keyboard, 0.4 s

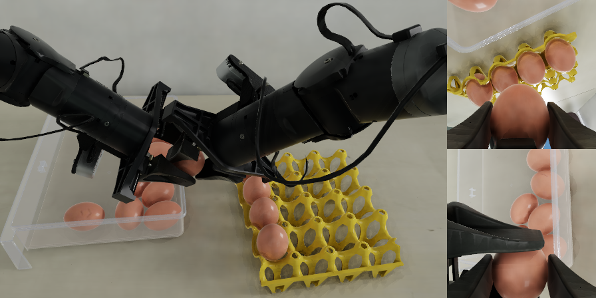R -42 319 342, -66 68 32, 73 67 8, 42. L -46 325 345, 73 68 8, 17 -30 94, 41. Camera 457, 0 66 75, 100 -1 0

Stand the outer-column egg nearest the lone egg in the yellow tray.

R> d1 w1 x6 L> x4
